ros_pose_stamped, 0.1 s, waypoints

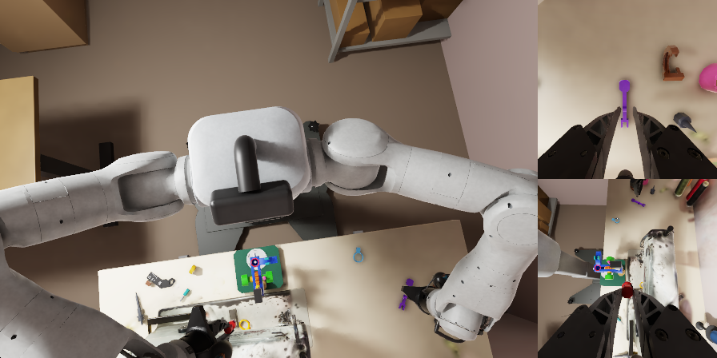R 319 -100 323, 0 39 -92, 100 2 1, 16. L 375 432 51, 6 1 -100, 52 85 4, 24. Camera 113 18 1047, -16 2 -99, 14 99 0
right_pose: {position: {x: 0.3187, y: -0.1004, z: 0.3226}, orientation: {x: -0.685, y: -0.700, z: -0.144, w: 0.141}}
right_gripper: {position: 0.0157}
left_pose: {position: {x: 0.3754, y: 0.4316, z: 0.0509}, orientation: {x: 0.271, y: 0.962, z: 0.013, w: 0.029}}
left_gripper: {position: 0.0245}

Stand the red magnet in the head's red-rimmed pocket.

right_pose: {position: {x: 0.2420, y: -0.0446, z: 0.3368}, orientation: {x: -0.499, y: -0.850, z: -0.092, w: 0.141}}
right_gripper: {position: 0.0000}
left_pose: {position: {x: 0.3751, y: 0.4318, z: 0.0508}, orientation: {x: 0.273, y: 0.962, z: 0.013, w: 0.029}}
left_gripper: {position: 0.0250}
